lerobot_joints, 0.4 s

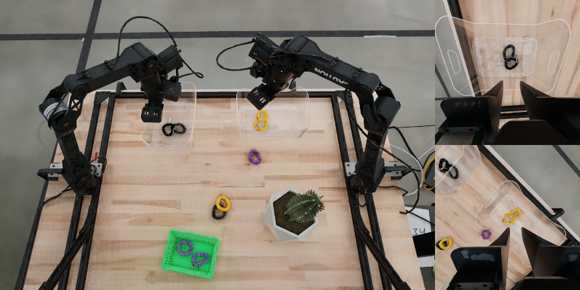R joints -37 110 105 -74 2 8, 251 -149 194, 14 14 -98, 69 -72 -1, 20. L joints 44 107 92 -77 0 45, 232 213 153, -2 2 -100, -100 4 2, 29. Camera -298 -3 1024, 41 2 -91, 0 -100 -2
{"right_j1.pos": -37.0, "right_j2.pos": 110.3, "right_j3.pos": 105.0, "right_j4.pos": -74.0, "right_j5.pos": 2.0, "right_j6.pos": 8.3, "right_grip.pos": 25, "left_j1.pos": 43.5, "left_j2.pos": 107.4, "left_j3.pos": 92.0, "left_j4.pos": -76.5, "left_j5.pos": 0.0, "left_j6.pos": 44.8, "left_grip.pos": 36}

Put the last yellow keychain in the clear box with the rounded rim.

{"right_j1.pos": -33.1, "right_j2.pos": 111.3, "right_j3.pos": 103.4, "right_j4.pos": -71.0, "right_j5.pos": 1.3, "right_j6.pos": 4.5, "right_grip.pos": 26, "left_j1.pos": 43.5, "left_j2.pos": 107.4, "left_j3.pos": 92.0, "left_j4.pos": -76.5, "left_j5.pos": 0.0, "left_j6.pos": 44.8, "left_grip.pos": 37}
